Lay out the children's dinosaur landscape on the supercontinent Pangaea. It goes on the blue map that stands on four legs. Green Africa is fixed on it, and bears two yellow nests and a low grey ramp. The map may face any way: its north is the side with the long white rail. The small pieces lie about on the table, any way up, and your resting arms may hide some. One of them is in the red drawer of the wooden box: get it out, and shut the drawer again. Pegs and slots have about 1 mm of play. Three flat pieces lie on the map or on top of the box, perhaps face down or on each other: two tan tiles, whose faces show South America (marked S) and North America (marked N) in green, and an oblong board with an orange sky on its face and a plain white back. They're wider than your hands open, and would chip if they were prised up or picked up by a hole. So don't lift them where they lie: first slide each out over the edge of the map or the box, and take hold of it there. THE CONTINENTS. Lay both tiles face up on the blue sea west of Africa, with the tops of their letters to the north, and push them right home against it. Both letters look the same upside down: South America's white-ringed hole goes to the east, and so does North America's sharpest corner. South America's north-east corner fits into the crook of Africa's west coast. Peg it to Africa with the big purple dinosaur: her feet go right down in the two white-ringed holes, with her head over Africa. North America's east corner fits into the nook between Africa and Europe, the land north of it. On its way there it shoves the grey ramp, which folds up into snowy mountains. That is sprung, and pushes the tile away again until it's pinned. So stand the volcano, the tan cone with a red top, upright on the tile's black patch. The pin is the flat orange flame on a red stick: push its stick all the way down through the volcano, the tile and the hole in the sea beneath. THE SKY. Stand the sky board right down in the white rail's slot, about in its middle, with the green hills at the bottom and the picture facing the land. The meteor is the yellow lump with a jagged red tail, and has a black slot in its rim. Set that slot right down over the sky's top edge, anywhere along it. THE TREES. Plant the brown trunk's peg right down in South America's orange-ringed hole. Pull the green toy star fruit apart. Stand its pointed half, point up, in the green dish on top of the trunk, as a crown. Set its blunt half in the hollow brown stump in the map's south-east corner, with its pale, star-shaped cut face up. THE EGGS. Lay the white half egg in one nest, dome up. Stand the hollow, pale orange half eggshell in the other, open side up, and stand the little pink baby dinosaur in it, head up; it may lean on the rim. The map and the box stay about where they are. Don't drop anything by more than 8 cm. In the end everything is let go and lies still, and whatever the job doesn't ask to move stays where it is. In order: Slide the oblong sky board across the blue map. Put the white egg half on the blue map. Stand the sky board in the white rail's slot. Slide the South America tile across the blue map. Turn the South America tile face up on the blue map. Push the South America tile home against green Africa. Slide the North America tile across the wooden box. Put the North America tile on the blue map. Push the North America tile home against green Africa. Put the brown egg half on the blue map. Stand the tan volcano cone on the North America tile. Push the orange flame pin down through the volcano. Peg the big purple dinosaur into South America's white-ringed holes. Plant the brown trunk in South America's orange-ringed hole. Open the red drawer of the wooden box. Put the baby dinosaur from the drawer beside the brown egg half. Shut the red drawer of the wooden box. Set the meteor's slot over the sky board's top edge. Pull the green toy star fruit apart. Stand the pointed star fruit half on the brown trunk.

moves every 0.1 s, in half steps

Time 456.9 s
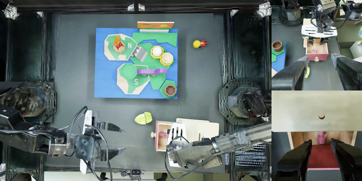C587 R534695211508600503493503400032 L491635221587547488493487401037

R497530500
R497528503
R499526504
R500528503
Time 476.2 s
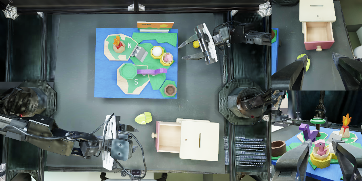C587 R538673294407484466467495594034 L499657217576564491494493400042

L513550485504502513500
L511552486504502513500
L511558486505502514500
L513572485505502517500
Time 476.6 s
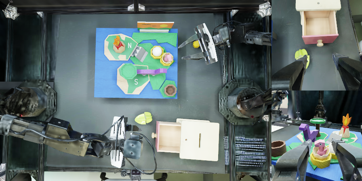C587 R538673294407484466467495594034 L502670216568573493495496400042

L509550486504502513500
L509550486503502511500
L511556486503502511500
L511558486503502511500
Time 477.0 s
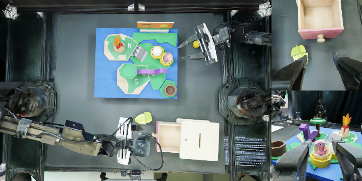C587 R538673294407484466467495594034 L503682215561579495495498400042

L510548487504502510500
L506524489503502506500
L507516490
L510516490
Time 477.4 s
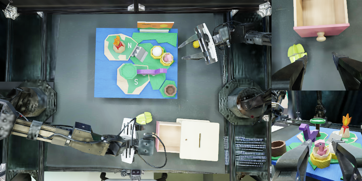C587 R538673294407484466467495594034 L505688214558581497495499400042

L513514490
L513510493
L511506492
L510504493
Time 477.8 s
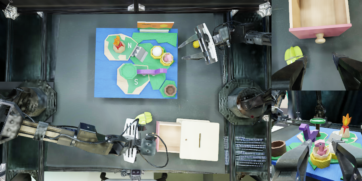C587 R538673294407484466467495594034 L507693213558582496494500400042

L509504494499500499500
L509504494
L509502497
L506496497
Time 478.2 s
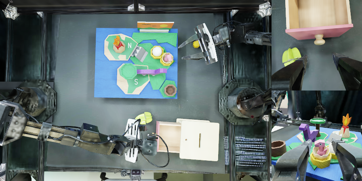C587 R538673294407484466467495594034 L508695213557582496493500400042

L504492499
L504490499
L504488499
L503490500
L503490500
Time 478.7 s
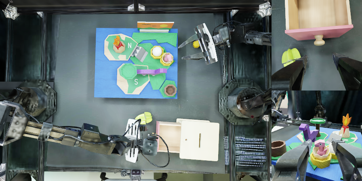C587 R538673293407484466467495594034 L508695213558582496493500400042

L501490499
L501490499
L500492500
L500492500
L500492500
L500494500
